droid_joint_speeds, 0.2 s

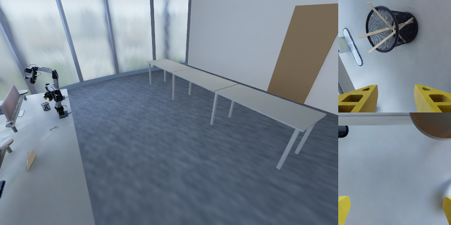R joints -13 76 97 -85 -6 -11, 267 -354 302, 46 1 -89, 0 -100 -1, 94. L joints -75 47 49 -61 -20 54, 107 129 185, 46 -40 -80, -68 42 -60, 35. Camera -226 2663 1129, -47 -73 -51, -84 54 0

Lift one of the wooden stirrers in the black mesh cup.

[0.00, 0.00, 0.00, 0.00, 0.00, 0.00, 0.00, -0.16, 0.14, -0.09, 0.17, 0.03, 0.25, 0.64]
